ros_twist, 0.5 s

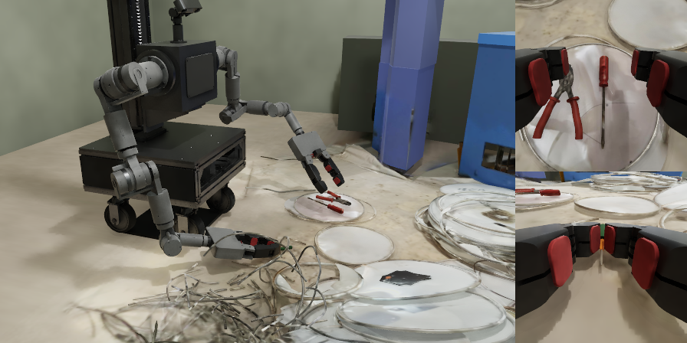R 448 -90 21, 75 61 -26, 63 -78 -1, 16. L 572 369 132, 62 -32 -71, -49 -87 -4, 106. Camera 941 -1677 952, -32 88 -34, 94 34 0

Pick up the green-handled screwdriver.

right_twist: {linear: {x: -0.001, y: 0.000, z: -0.002}, angular: {x: 0.01, y: 0.00, z: 0.00}}
right_gripper: {position: 0.022}
left_twist: {linear: {x: 0.000, y: 0.000, z: 0.000}, angular: {x: 0.00, y: 0.00, z: 0.00}}
left_gripper: {position: 0.106}
